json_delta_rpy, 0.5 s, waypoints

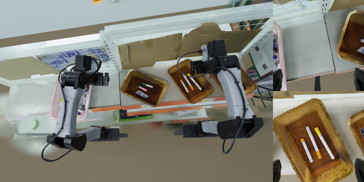R 327 -303 224, 39 0 -92, 0 -100 -1, 98. L 295 261 258, 39 -7 -92, -15 -99 1, 98. Camera -24 -4 957, 31 8 -95, -4 -99 -10

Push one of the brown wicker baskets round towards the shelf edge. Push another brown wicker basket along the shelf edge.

{"right": {"position": {"x": 56.6, "y": 51.9, "z": -106.6}, "rotation": {"roll": -0.3, "pitch": 7.2, "yaw": -1.3}}, "left": {"position": {"x": 40.8, "y": -130.1, "z": -90.5}, "rotation": {"roll": 1.4, "pitch": 7.0, "yaw": -11.7}}}
